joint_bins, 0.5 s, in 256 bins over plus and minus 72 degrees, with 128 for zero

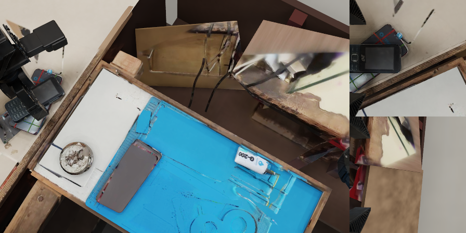R joints 14 -8 0 -126 -6 53 5, 472 -219 107, 80 13 -59, 16 -99 0, 108. L joints -8 88 -40 -110 73 57 0, 233 473 36, 0 0 -100, -43 -90 0, 108. Camera 141 54 878, 24 14 -96, 51 -86 0

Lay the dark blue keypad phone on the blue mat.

128 128 128 128 128 128 128 255 128 126 128 130 126 128 127 255
